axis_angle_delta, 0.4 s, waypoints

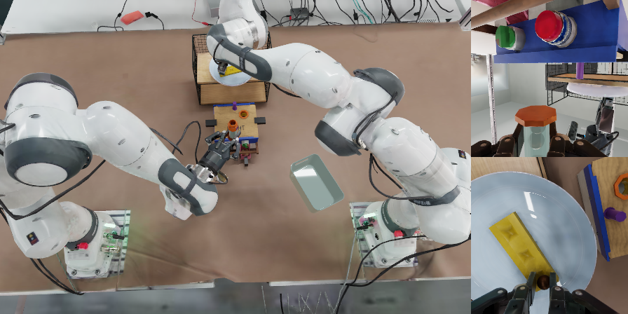R 572 46 189, 4 17 -98, -96 27 1, 17. L 299 12 182, 82 -57 0, 57 82 -1, 27. Camera -185 17 1055, 40 -1 -91, -4 -100 -1

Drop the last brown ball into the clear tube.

right position: 0.3 -0.1 0.0; rotation: -0.57 -0.48 -0.67 0.9; gripper: 0.0
left position: 0.0 0.1 0.0; rotation: 0.93 -0.34 -0.17 0.4; gripper: 0.0
